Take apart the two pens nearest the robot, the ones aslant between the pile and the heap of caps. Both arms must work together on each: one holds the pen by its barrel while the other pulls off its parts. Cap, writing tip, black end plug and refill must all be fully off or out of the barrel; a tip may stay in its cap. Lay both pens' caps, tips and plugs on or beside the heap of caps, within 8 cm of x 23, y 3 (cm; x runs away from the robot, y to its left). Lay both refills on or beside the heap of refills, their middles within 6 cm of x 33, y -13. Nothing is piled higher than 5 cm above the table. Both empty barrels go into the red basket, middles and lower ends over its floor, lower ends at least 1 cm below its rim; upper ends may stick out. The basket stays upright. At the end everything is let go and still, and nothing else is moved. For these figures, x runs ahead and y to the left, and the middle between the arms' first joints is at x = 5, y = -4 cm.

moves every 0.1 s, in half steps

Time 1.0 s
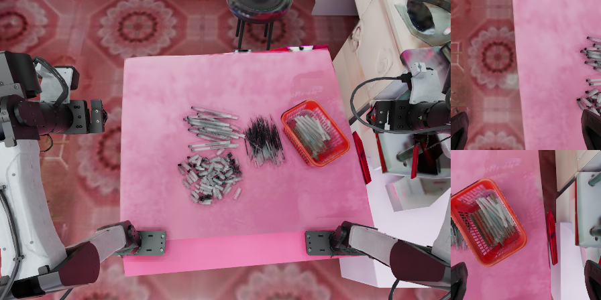C571 R595641322498589545600501503098 L416639319497588547600501504098

R476514495504490503500 L518520502502514498494
R453530489505480505500 L538540503503526496494
R432538482509472508490 L552550506505536497489
R418530484516464509490 L559542512509540496492
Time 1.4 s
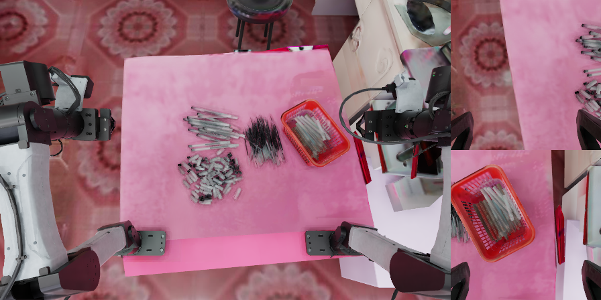C571 R589649319493590543599503510092 L421648318503590543600500494088

R418522490520464510495 L554530517513540496495
R418524492520464512494 L553530519515540495491
R417526496520464512494 L556534517515540495492
R418526494518464514500 L556534517515540495495
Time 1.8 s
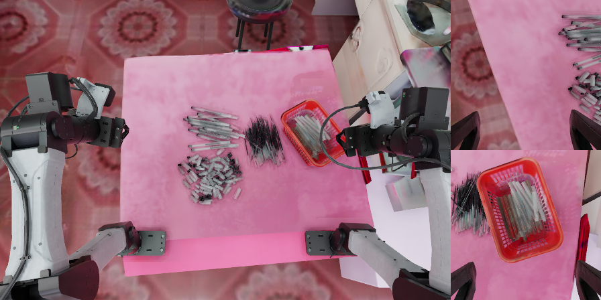C571 R578656316482587545596505528084 L428655319513589544597498476078

R416524493518464514493 L556532517513540494492
R416522493520464514493 L556530517515540495492
R418522494520464514500 L556532515513540494495
R416524492520466514494 L557534513514540493491
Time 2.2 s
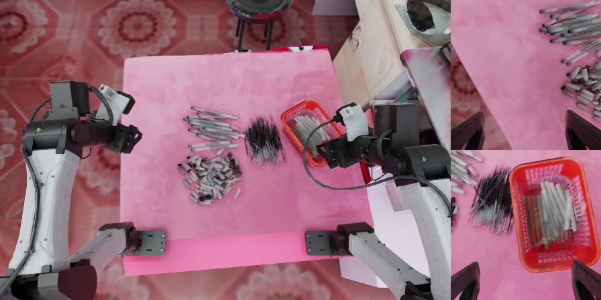C571 R566664313470584545589508544076 L436663320522588542591496459069

R414524493519464516494 L556532515514542493492
R416522493517466516500 L556532515514540493500
R416520493517466516493 L558532514514542493492
R414520493519466516494 L560538514512542492492
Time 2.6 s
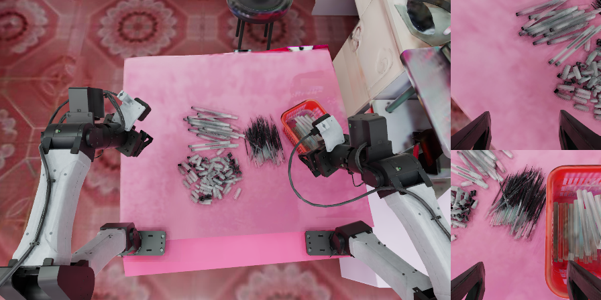C571 R554671310459581542579508560067 L443670320532586540582496443058

R416520492519466518500 L558540514510540492495
R416520492519466518494 L558544514510540492491
R414518493518466520494 L558542514510540490492
R412516493517466520500 L558540514510540490500
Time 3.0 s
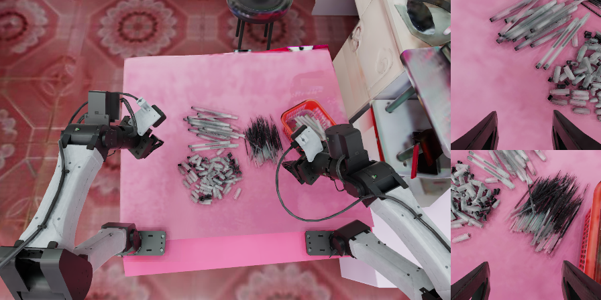C571 R543679307449577538568509573061 L450678321541585535570495429048

R410518492517466520493 L559540512510540490492
R410522492517464518493 L561542510510542490492
R412522491517464518500 L559540510510540490495
R410520490517464520494 L559542510510542490491
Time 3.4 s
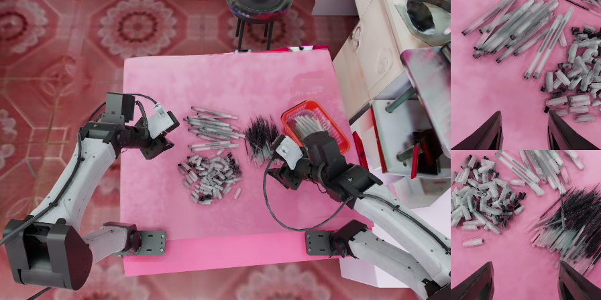C571 R531687304440573532554509584053 L458686323548583528556495417038

R408518490518464520494 L560542508510542490492
R409516488518464520500 L560542506508542489495
R409516488518462520493 L560542504508542489492
R409516488518462522493 L558542503508540489492
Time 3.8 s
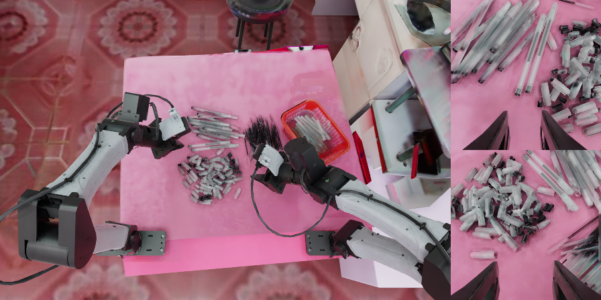C571 R520694302432570524539507592044 L465693324554581520540496408027

R413514489516464522500 L557540501508538489495
R433500491515472519500 L543526500506530491500
R440492492515474519494 L537522499504526491492
R447492491513476517494 L533516498504524491492
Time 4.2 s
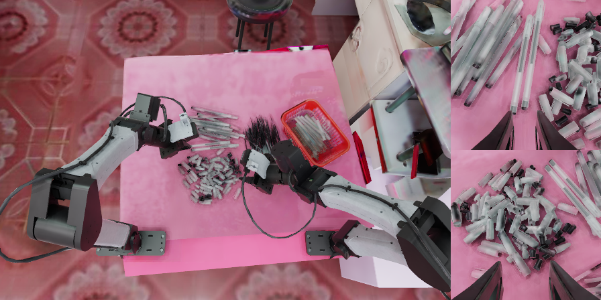C571 R511698301426565519528504596038 L470699325558580514527498404019

R450500486509478514500 L535516499504522491495
R454502485508480512500 L535512499504520491500
R460496488508482512500 L531506500504518491500
R465494491506484511500 L526504501502516490500
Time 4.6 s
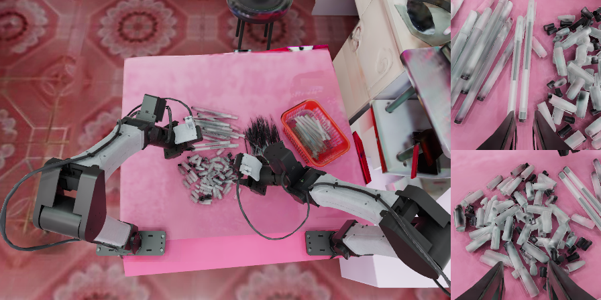C571 R506701300424563515521502598037 L473703324559580511520499402017

R467494491504484511500 L524504501502514490500
R467492489504484511500 L524502501502514492500
R467492489504484511500 L526500501502514492500
R467488491506486511500 L524498501500512492500
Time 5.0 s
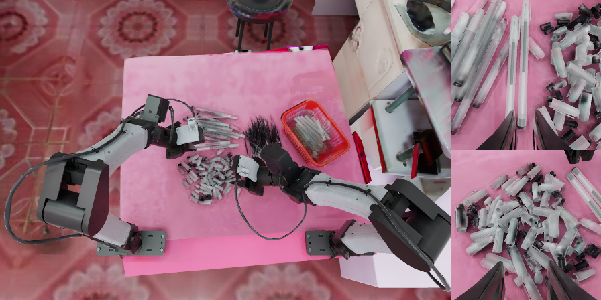C571 R504703299423562512517502599037 L475704324560579509515499401017

R473486493504488509500 L520496502500510492500
R476482495504490509500 L516494501500508492500
R478480496502492509500 L516492501500506492500
R480482496502492509500 L515492499500506492500
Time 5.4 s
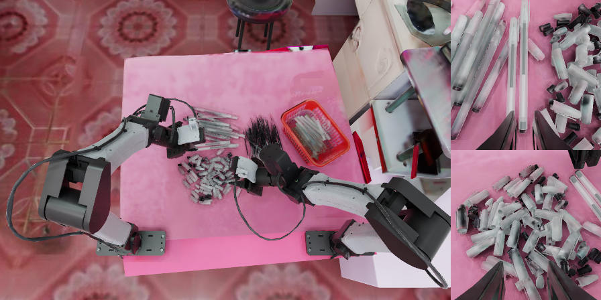C571 R504703299422562512516501599037 L475705325561579508514499401017

R480482496503492507500 L515492499500504492500
R480482496503492507500 L513494498499504494500
R482484496503494507500 L508496500
R488488500501496504500 L504498499
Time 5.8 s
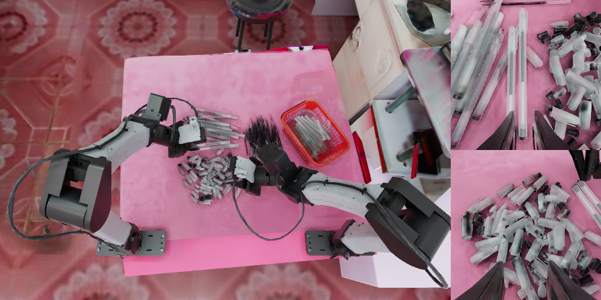C571 R502701298420559510513500599037 L477704325563577507512499401017

R496496499
hold
hold
hold
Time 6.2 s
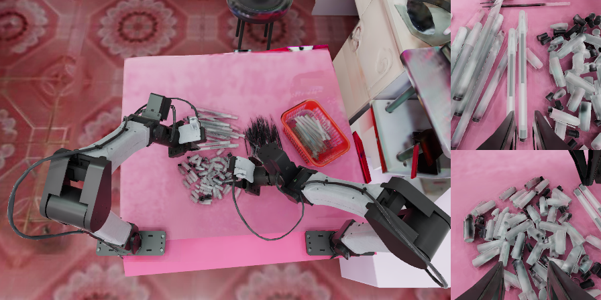C571 R501701298420559510512500599037 L477704325564577507512499401017

hold
L514516501
L526528503
L528530503
L523532507
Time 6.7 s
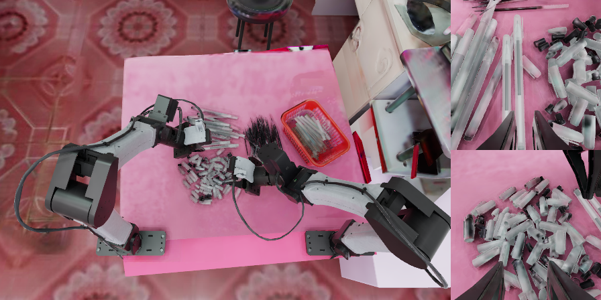C571 R501701298420559510512500599037 L481706325564577505509499400017

L515530507
L509526506
L507528504
L504526503499496504500
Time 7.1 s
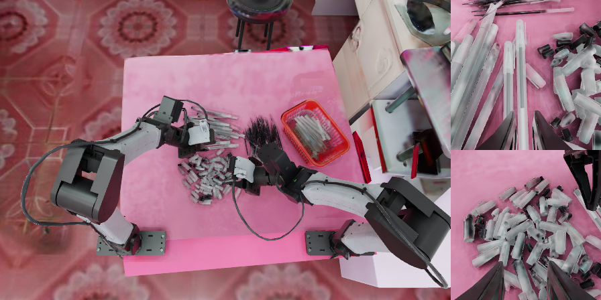C571 R501701298420559510512500599037 L484708326565576505509499400017

L504528501499496504500
L502528500499496506500
L504528501499494506500
L504530501499494506500
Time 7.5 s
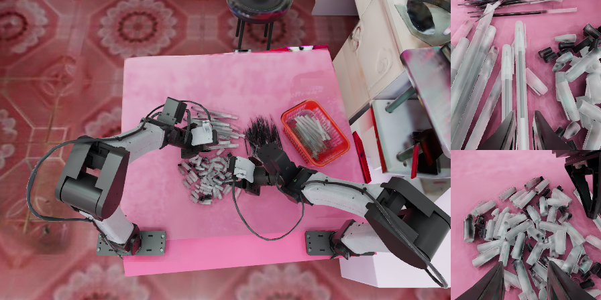C571 R501701298420559510512500599037 L486710326565575505508499400017

L498526502499494506500
L494522501499494506500
L490518500499494506500
L490516500499494506500
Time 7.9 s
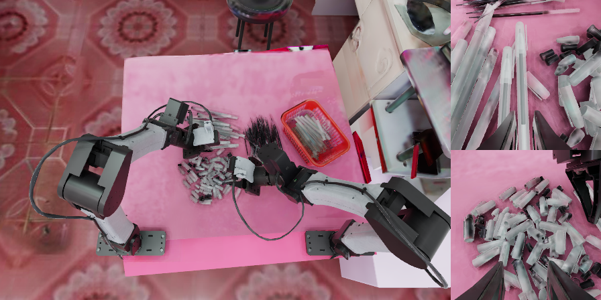C571 R501701298420559510512500599037 L487711326566575505508499400017

L488518498499494506500
L488518498498494508500
L490514498497496505500
L494508501
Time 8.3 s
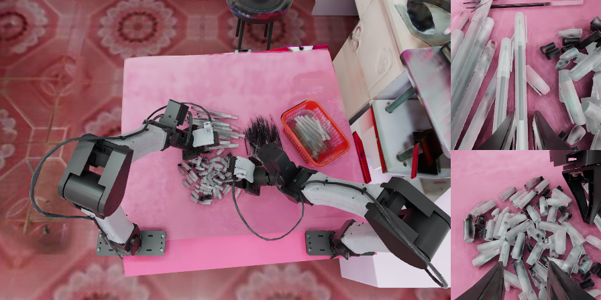C571 R501701298420559510512500599037 L486713326564577506510499401017

L496504501
hold
hold
hold
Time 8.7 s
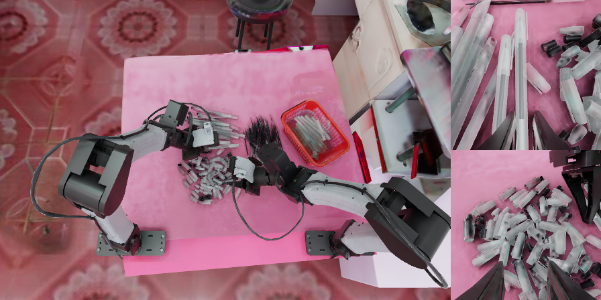C571 R501701298420559510512500599037 L486713326563577506511499401017

L500498500500500500484
L500498500500500500484
L500500500500500500493
L500500500500500500493
L502498500500500500493
L492476498
L484452499
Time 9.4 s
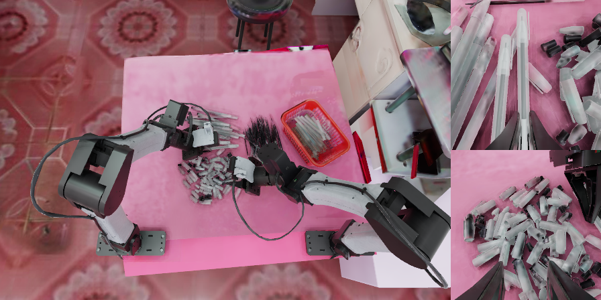C571 R501701298420559509512500599037 L486713325563577505511498401009

L469434482500504502493
L457416471504508501493
L464426477506508499493
L463448458504514499493
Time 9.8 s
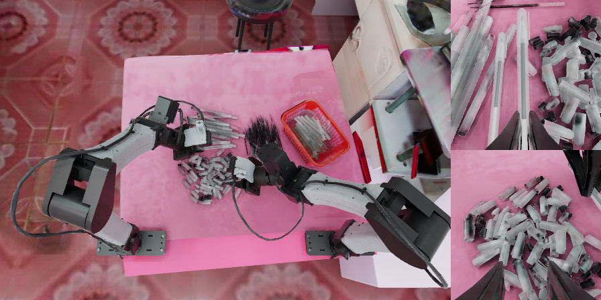C571 R501701298420559509512500599037 L480705322562579505510498400009

L461472437502520500493
L467482440500520500493
L465482430500522498493
L463480427502524498493
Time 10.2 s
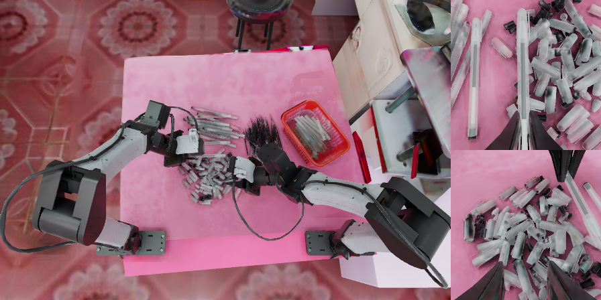C571 R501701298420559510512500599037 L474704315560580500502498400009

L470480435501520496493
R481500502 L469478433501522496493
R467500504 L469480433501522496493
R460500504 L470482435501520496493
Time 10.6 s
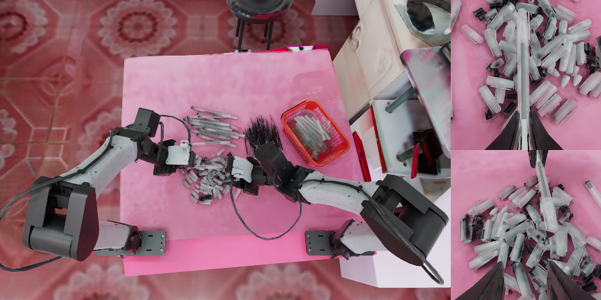C571 R499702298421560509512500599037 L468702306558581496494499400009

R454494505 L483484450499516494493
R454490507 L496486469499512494493
R453488509501502506500 L502488480499508494493
R464488507501502506500 L503488484499504494493
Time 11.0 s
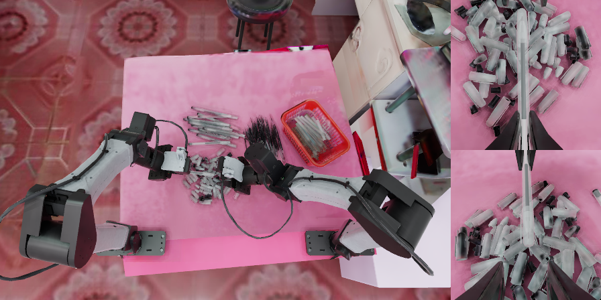C571 R494703298421561509511500599037 L466702303557582493489499401009

R468488508501502506500 L504488489499502494493
R470488506501502506500 L504488489499502494493
R468486506501502506500 L504488491499502494493
R468486506501502506500 L504490493
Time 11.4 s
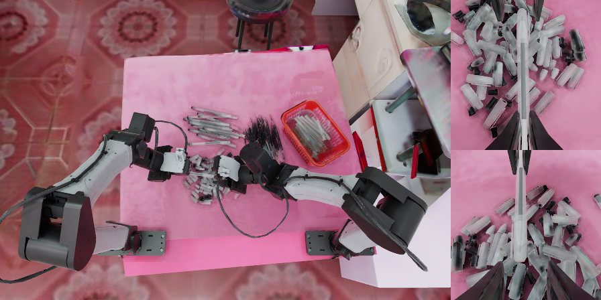C571 R491703299421561509511500599037 L466701302559581492488499401009

R468486506501502506500 L503496496
R468488506501502506500
R473488503501502506500
R479488502
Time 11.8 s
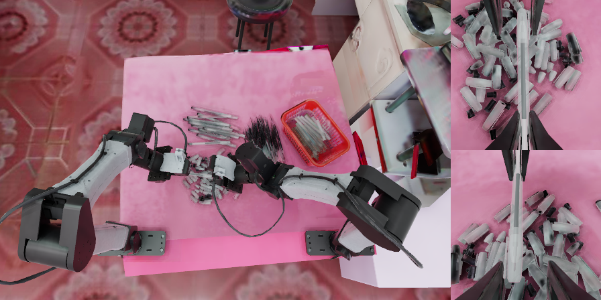C571 R488704299421561509511500599037 L467700301560580492488499401009

R483486503501502506500
R483486503501502506500
R485486503501502506500
R487488502
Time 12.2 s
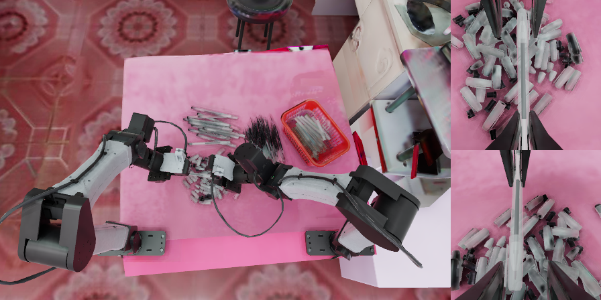C571 R487703300420560510512500599037 L467700301560580492488499401009

R491492502
R496496501
hold
hold
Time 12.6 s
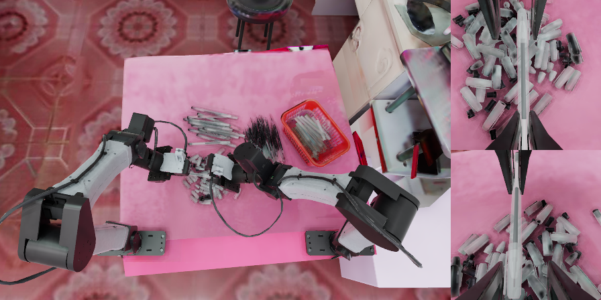C571 R486702300420559510513500599037 L467700301560580492488499401009

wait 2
R498498491
R495494485
R494494487500500500463
R499494494500500500463
R502494500500502502485
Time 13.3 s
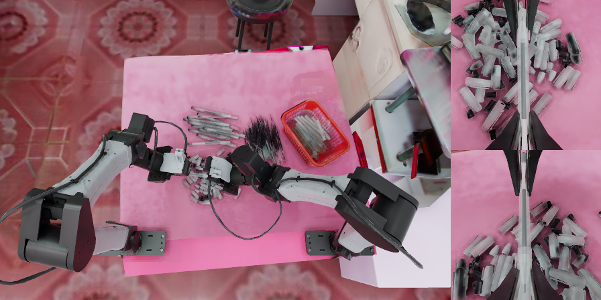C571 R485702298420559510512500599009 L467700301560580492488499401009

R502494500500500502492
R502494498500500502492
R502494498500500502492
R513494498
R523494496
R534494494
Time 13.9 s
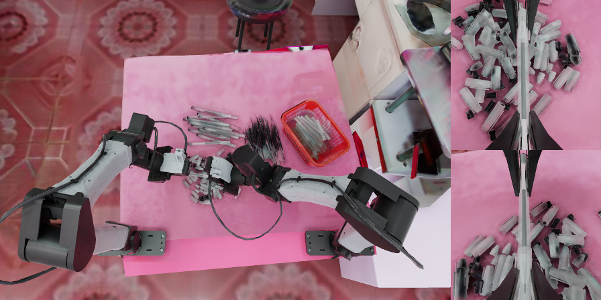C571 R486701298419558510513500599009 L467700301561579492488499401009

R541494490
R553500488 L493504503
R564506486 L489508502502498509493
R562518478497496495492 L487508502502498511493
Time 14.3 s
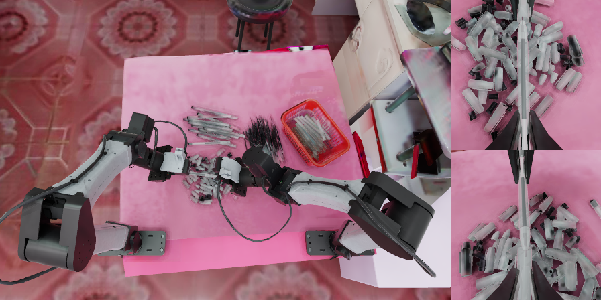C571 R492701298419558512515500599009 L467700302560580493488500401009

R542516474498494498492 L496502497
R528520471500492498492 L501498496
R520518473500494500492 L505496495
R513512478502494502492 L505494495
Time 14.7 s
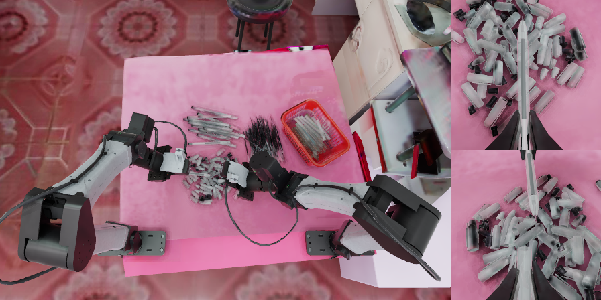C571 R497704295421560511515501599009 L466701302558581493489500401009

R508510481504496503492 L505494495
R506508481504496503492 L505494497
R506512479 L505494497
R508516481 L507492497
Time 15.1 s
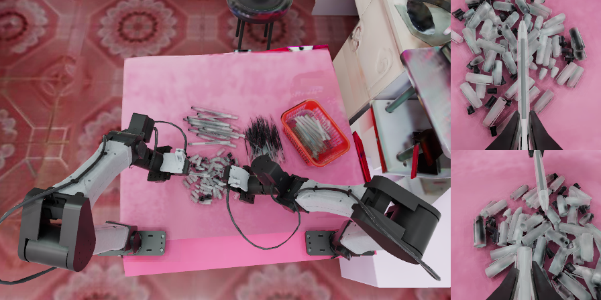C571 R497705292419558510513500599009 L466701302558581493489500401009

R507514487 L505494497
R508512491 L505494497
R507512495 L505498497
R509514496
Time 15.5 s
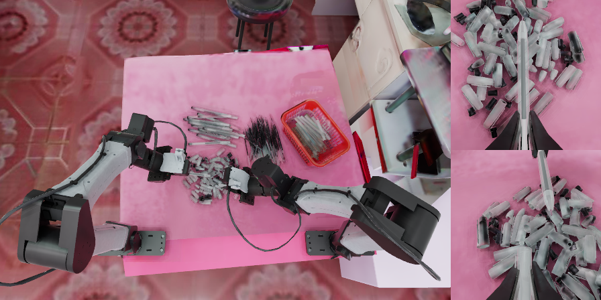C571 R497705292418557511512499599009 L466700301559580493489500401009

R509516494
R509516494
R509514494
R505510497
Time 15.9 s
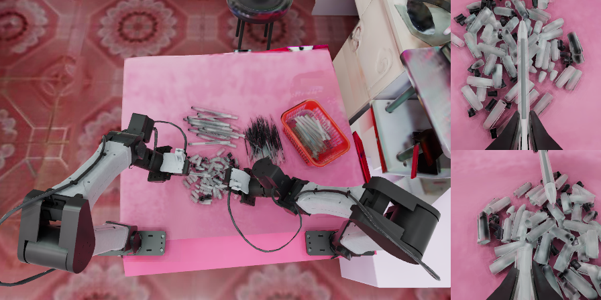C571 R498706291419558511513499599009 L466700301560580493489500401009

R502508498
R502504498
hold
hold
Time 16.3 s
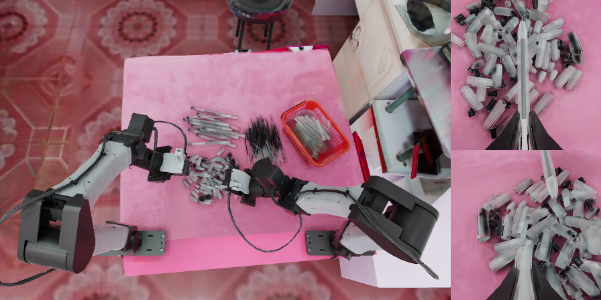C571 R498707291420559510513500599009 L466700301560580493489500401009

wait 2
R500498500500498500516
R500498500500498500516
R500498500500498500513
hold
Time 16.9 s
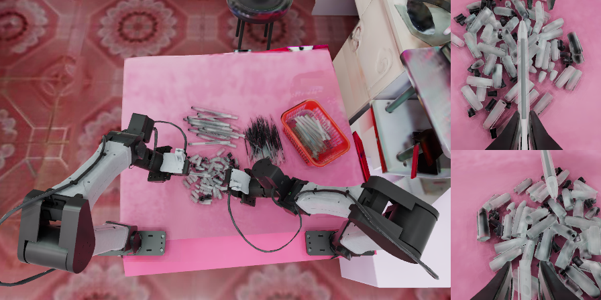C571 R498707291420559510513500599023 L466700301560580493489500401009

hold
hold
R484488511
R469474522
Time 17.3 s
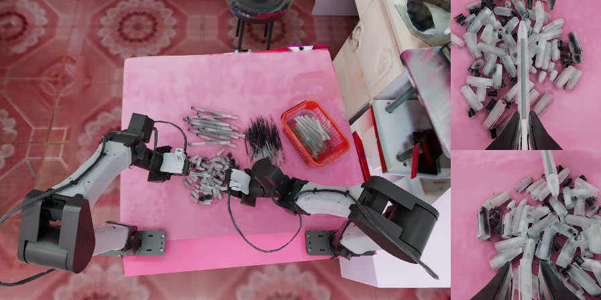C571 R498707291420559510513500599023 L466700301560580493489500401009

R453462533
R446460538
R456482526
R466500516
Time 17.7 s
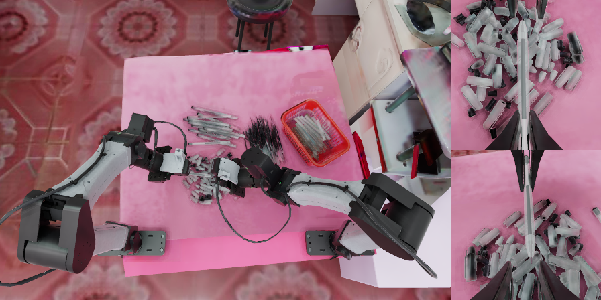C571 R489699297418557511512499599023 L466700301560580493489500401009

R470510506497498495500
R468510506
R475504503
R482500500
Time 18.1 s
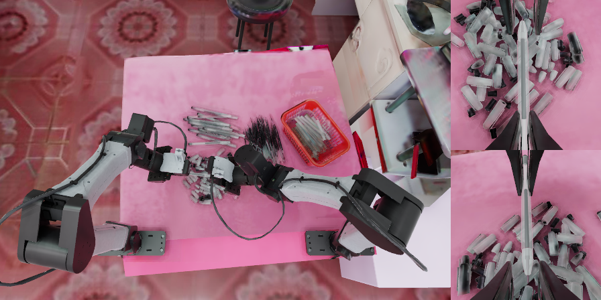C571 R486701298419558509511500599024 L466700301560580493489500401009

R489500502500502500476
R491500504500502500476
R491500502498502500492
R491500502498502500495 L499500504
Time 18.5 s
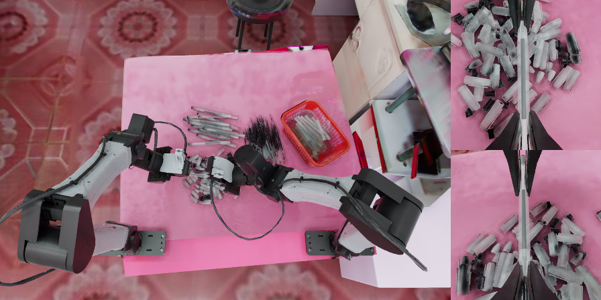C571 R486701298419558510512500599006 L466701301559580492489499401009

R491500502500500500495 L499500504
R491498502500500500495 L499498504
R502498498 L502498502
R513496496 L504496503
